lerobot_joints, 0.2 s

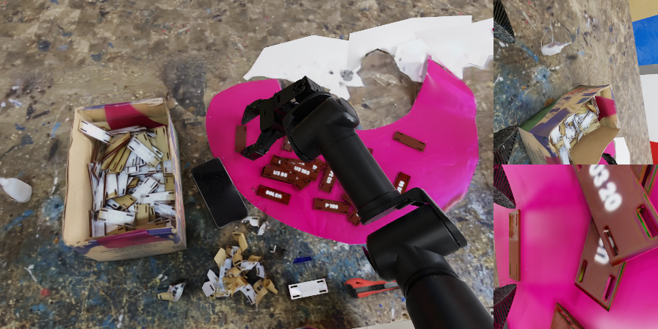R joints -49 -12 31 -54 -164 -19 -72, 594 -53 -3, 11 64 -76, -99 16 0, 88. L joints 24 25 72 -152 -3 76 -94, 264 449 241, 75 -29 -59, -35 -94 2, 95. Camera 153 -17 757, 43 -6 -90, -14 -99 0
{"right_j1.pos": -49.0, "right_j2.pos": -12.1, "right_j3.pos": 31.0, "right_j4.pos": -54.2, "right_j5.pos": -164.0, "right_j6.pos": -19.4, "right_j7.pos": -72.2, "right_grip.pos": 93, "left_j1.pos": 24.3, "left_j2.pos": 25.1, "left_j3.pos": 72.3, "left_j4.pos": -151.6, "left_j5.pos": -3.5, "left_j6.pos": 76.0, "left_j7.pos": -94.1, "left_grip.pos": 100}

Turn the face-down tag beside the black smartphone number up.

{"right_j1.pos": -49.0, "right_j2.pos": -11.9, "right_j3.pos": 31.0, "right_j4.pos": -53.7, "right_j5.pos": -164.0, "right_j6.pos": -19.0, "right_j7.pos": -71.7, "right_grip.pos": 93, "left_j1.pos": 24.3, "left_j2.pos": 25.1, "left_j3.pos": 72.3, "left_j4.pos": -151.6, "left_j5.pos": -3.5, "left_j6.pos": 76.0, "left_j7.pos": -94.1, "left_grip.pos": 100}
